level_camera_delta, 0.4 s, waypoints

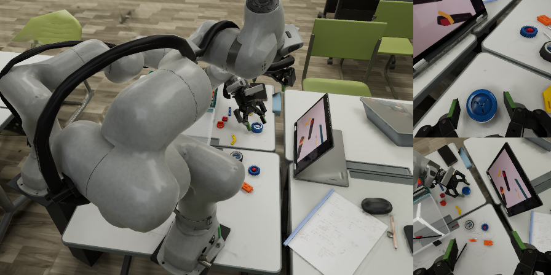R 190 569 831, 22 88 42, 88 1 -48, 87. L 221 938 1058, 42 59 -69, -85 -1 -53, 76. Camera 962, 0 69 72, 100 0 0

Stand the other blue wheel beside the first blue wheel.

L501503500498500498486
